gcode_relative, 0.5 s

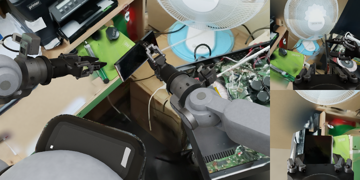R 547 88 186, 62 70 -35, -10 -37 -92, 77. L 440 189 238, 66 -51 -56, -38 -86 34, 36. Camera -9 -58 1042, 44 14 -89, 30 -95 0

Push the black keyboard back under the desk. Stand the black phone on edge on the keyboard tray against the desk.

T1 G91 G1 X-1.3 Y5.9 Z-1.2 A2.1 B0.1 C-1.4 S64.8
T2 G91 G1 X3.2 Y-7.1 Z6.5 A-0.4 B-0.9 C-2.4 S34.7
